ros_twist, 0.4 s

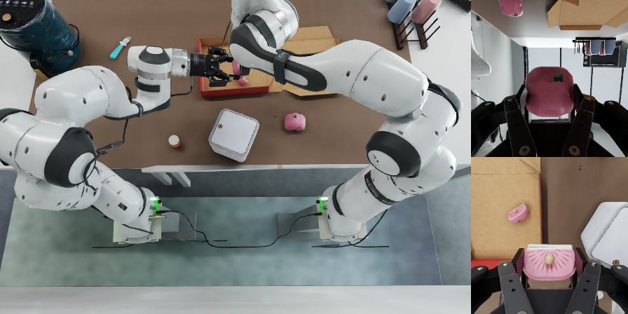R 411 -11 257, 0 4 -100, -100 -6 -1, 63. L 409 6 237, 5 -97 -25, 100 5 0, 64. Camera -156 16 1131, 27 0 -96, -1 -100 0

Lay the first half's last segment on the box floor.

right_twist: {linear: {x: 0.001, y: 0.006, z: 0.027}, angular: {x: -0.41, y: -0.04, z: 0.00}}
right_gripper: {position: 0.023}
left_twist: {linear: {x: -0.002, y: -0.005, z: 0.018}, angular: {x: -0.05, y: -0.01, z: -0.01}}
left_gripper: {position: 0.024}
